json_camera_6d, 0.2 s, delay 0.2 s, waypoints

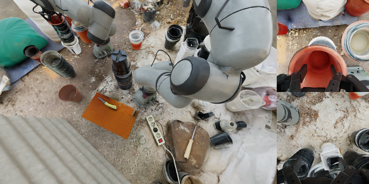R 303 -387 607, 0 37 93, 13 -92 37, 88. L -643 -556 794, -12 33 94, 69 -65 32, 60. Camera 863, 0 -36 -93
{"right": {"position": [0.303, -0.387, 0.607], "rotation": [-0.991, -0.122, 0.045, 0.130, -0.921, 0.367], "gripper": 0.088}, "left": {"position": [-0.643, -0.556, 0.794], "rotation": [-0.717, -0.681, 0.150, 0.687, -0.653, 0.318], "gripper": 0.060}}

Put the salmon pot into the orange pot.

{"right": {"position": [0.304, -0.387, 0.607], "rotation": [-0.991, -0.124, 0.047, 0.133, -0.921, 0.367], "gripper": 0.088}, "left": {"position": [-0.636, -0.576, 0.740], "rotation": [-0.717, -0.679, 0.156, 0.688, -0.655, 0.311], "gripper": 0.088}}
